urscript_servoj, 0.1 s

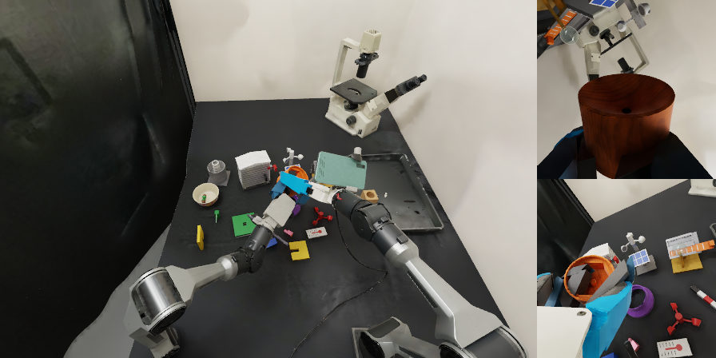R joints 23 67 -56 3 18 166, 411 -90 247, 78 41 -47, 14 -85 -51, 107. L joints -51 99 -52 -35 -48 9, 427 -75 223, 90 -44 5, 35 77 53, 79. Camera -112 -6 858, 66 1 -75, 1 -100 -1
servoj([0.4081, 1.1750, -0.9724, 0.0605, 0.3168, 2.8914]) # right
rq_move(75) # right
servoj([-0.8845, 1.7270, -0.9097, -0.6104, -0.8353, 0.1597]) # left
rq_move(121) # left

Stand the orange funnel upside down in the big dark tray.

servoj([0.4054, 1.1770, -0.9810, 0.0799, 0.3049, 2.8704]) # right
rq_move(77) # right
rq_move(139) # left
